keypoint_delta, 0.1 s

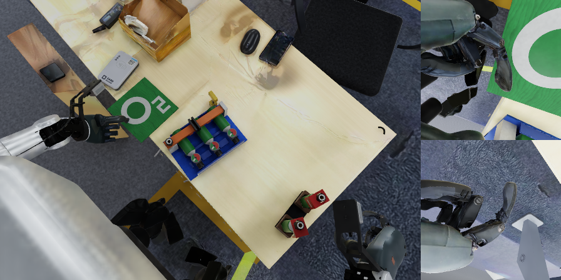R 329 690 15, -15 89 44, 82 -13 56, 51, tips 23 92 131, 2 162 142, -23 94 76, -48 99 82, -69 120 74. L -263 829 329, 100 7 5, 8 -94 -32, 41, tips 19 -61 77, 10 -144 140, -18 -102 65, -33 -120 76, -54 -128 64. Camera 901, 0 95 30, 100 0 0

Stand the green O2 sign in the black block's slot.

R500500500496501497505500503t500500500i500500500 L474525465490490560495486534t500500500
